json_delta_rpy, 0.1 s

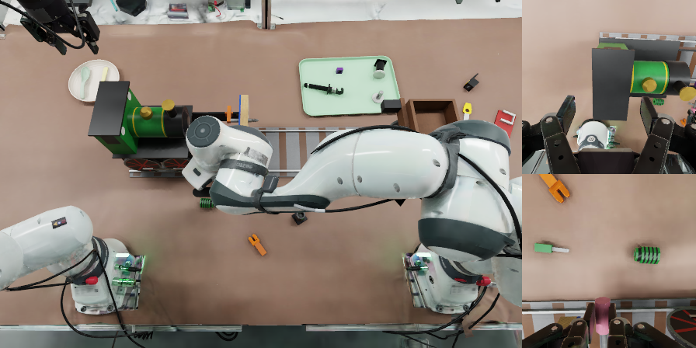R 228 136 156, 8 -1 -100, 0 100 -1, 16. L 445 457 456, -1 1 -100, 3 -100 -1, 70. Camera -92 21 1039, 35 1 -94, 0 -100 -1

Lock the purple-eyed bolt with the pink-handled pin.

{"right": {"position": {"x": 2.5, "y": 0.1, "z": 0.7}, "rotation": {"roll": 0.0, "pitch": 0.2, "yaw": -0.1}, "grip": 0.00}, "left": {"grip": 0.81}}
